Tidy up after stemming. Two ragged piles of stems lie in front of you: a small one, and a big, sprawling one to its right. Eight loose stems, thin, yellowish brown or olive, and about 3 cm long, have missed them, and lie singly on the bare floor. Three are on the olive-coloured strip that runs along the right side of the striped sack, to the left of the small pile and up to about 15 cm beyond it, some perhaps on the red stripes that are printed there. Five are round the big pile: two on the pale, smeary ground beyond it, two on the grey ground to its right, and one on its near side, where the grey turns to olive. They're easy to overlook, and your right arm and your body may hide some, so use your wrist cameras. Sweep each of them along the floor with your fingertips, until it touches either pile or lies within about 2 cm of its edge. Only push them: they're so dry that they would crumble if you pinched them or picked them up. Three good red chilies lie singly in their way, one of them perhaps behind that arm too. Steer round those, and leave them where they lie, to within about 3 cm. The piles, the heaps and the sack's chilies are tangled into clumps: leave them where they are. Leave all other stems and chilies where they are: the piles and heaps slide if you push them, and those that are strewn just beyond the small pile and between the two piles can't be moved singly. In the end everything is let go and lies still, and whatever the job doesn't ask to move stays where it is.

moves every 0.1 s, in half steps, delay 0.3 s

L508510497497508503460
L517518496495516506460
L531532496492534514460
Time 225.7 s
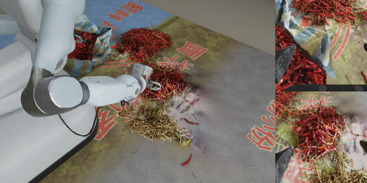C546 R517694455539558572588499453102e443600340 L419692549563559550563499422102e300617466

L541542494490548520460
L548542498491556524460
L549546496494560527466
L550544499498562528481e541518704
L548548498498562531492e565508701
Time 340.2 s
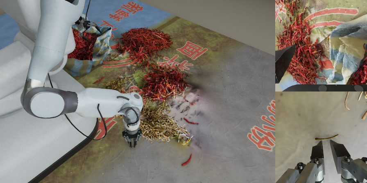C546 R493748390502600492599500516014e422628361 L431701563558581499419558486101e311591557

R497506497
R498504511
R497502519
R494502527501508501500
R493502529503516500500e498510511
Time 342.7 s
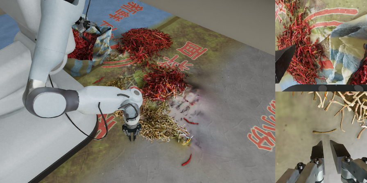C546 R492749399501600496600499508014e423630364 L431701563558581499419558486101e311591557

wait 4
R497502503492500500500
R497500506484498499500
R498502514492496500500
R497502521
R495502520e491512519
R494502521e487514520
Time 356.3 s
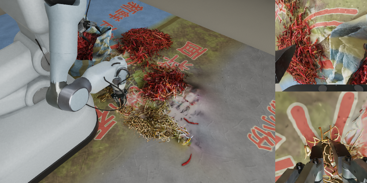C546 R473748456500600500584500554015e433644381 L431701563558581499419558486101e311591557

R504500493
R503500494
hold
hold
hold
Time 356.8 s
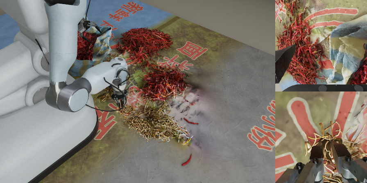C546 R474748454500600500584500554015e433643380 L431701563558581499419558486101e311591557

hold
R500500497
R503502494
R502502491
R504502487
R504502484
R502502483
R501502484
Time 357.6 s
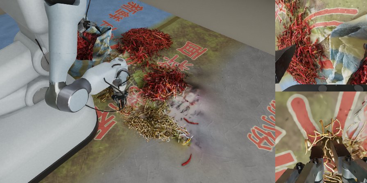C546 R474749453500600500584500554015e433643379 L431701563558581499419558486101e311591557

R501502484
R500502489
R500502492
R500502494
R498500496
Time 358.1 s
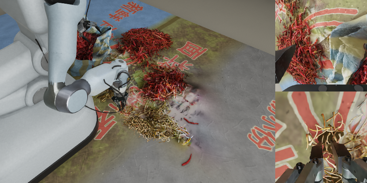C546 R475749451501600500584499554015e433642377 L431701563558581499419558486101e311591557

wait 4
R501500496
R501502493
R502502491
R502500489
R504500487
R504502487
R504502490
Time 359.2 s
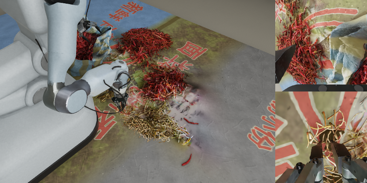C546 R475749449500600500584500554015e433641376 L431701563558581499419558486101e311591557

R505500488
R504500490
R503500494
hold
hold
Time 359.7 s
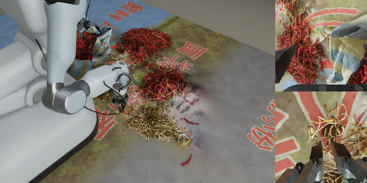C546 R476749447500600500584500554015e433640374 L431701563558581499419558486101e311591557

hold
R507500495
R512500490
R522500479
R530500473
R533502470
R533502470
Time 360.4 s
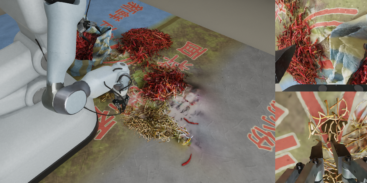C546 R477749445500600500584500554015e434639373 L431701563558581499419558486101e311591557

R531504469
R530504470
R522502479
R522502476
R523504475
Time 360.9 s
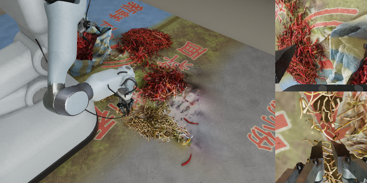C546 R483749439499600501584500554015e436638370 L431701563558581499419558486101e311591557

R520504478
R517504478
R516504477
R513504477
R510504477
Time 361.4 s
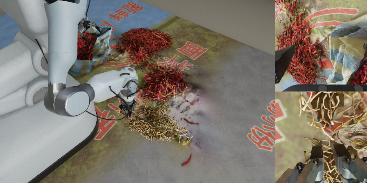C546 R486748436499600501584500554015e437637369 L431701563558581499419558486101e311591557

R509504476
R508504480
R505504483
R504504487
R502504491
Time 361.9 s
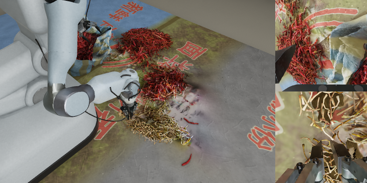C546 R488748434500600501584499554015e437636368 L431701563558581499419558486101e311591557

R501504493
R501504493
R501502493
R501502493
R501502493
R499502499
R494502503
R490502507
R488502510
R486494512
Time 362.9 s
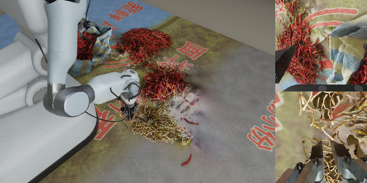C546 R488749433501600500584499554015e437636368 L431701563558581499419558486101e311591557

R486486512
R491466510
R498448509
R504432504
R501426501
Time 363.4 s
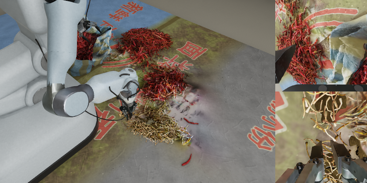C546 R486746433500600499585501553015e437635366 L431701563558581499419558486101e311591557

R500422500503498500540
R499420499503498500540e514466464
R500428500503500500540e516468465
R500436500503500500540
R499452501503500500540
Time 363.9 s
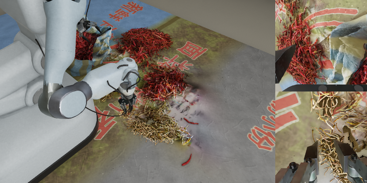C546 R486728431500600499584501554046e437630360 L431701563558581499419558486101e311591557

R500464503501500499530
R499478504501500499515
R500486506501498499505e515488489
R500492506e517490491
R497496506
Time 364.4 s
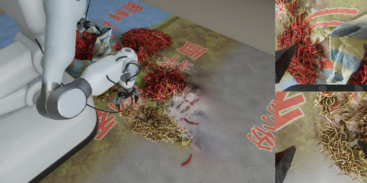C546 R486717430500600500585500553100e439625355 L431701563558581499419558486101e311591557

R495498509
R496498507
R498498509
R498498509
R497498506
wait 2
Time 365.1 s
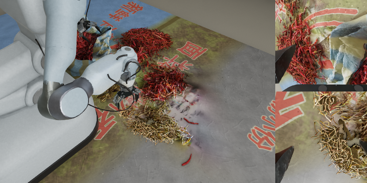C546 R486717430500600499584500554101e441623354 L431701563558581499419558486101e311591557

hold
hold
hold
hold
hold
